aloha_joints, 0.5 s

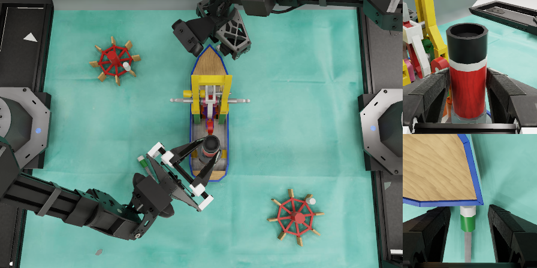R joints -29 36 -6 2 60 -66, 227 -40 16, -3 3 -100, 80 60 -1, 33. L joints -32 33 22 -79 -83 34, -58 -7 127, 70 -71 0, -71 -70 0, 32. Camera -133 2 687, 19 1 -98, 1 -100 -1
[-0.552, 0.575, 0.380, -1.372, -1.443, 0.585, 0.49, -0.510, 0.628, -0.105, 0.031, 1.049, -1.154, 0.51]

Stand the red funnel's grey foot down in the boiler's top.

[-0.553, 0.576, 0.383, -1.371, -1.441, 0.585, 0.73, -0.510, 0.628, -0.105, 0.031, 1.049, -1.154, 0.00]
